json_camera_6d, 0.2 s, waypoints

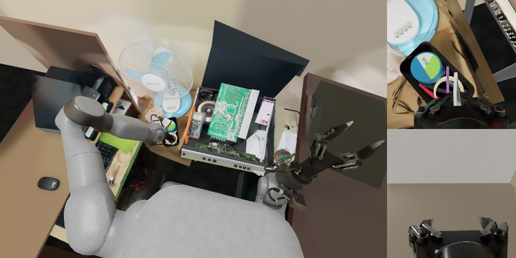R 382 9 435, 42 -63 -65, 88 46 12, 88. L -138 47 1215, 18 10 98, 83 53 -20, 12. Camera 1028, 0 -37 -93
{"right": {"position": [0.382, 0.009, 0.435], "rotation": [-0.224, 0.624, -0.749, 0.879, 0.462, 0.122], "gripper": 0.088}, "left": {"position": [-0.138, 0.047, 1.215], "rotation": [0.535, -0.845, -0.012, 0.826, 0.526, -0.204], "gripper": 0.012}}

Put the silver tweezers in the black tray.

{"right": {"position": [0.382, 0.009, 0.435], "rotation": [-0.224, 0.624, -0.749, 0.879, 0.461, 0.121], "gripper": 0.088}, "left": {"position": [-0.136, 0.045, 1.222], "rotation": [0.534, -0.845, -0.019, 0.826, 0.526, -0.204], "gripper": 0.000}}
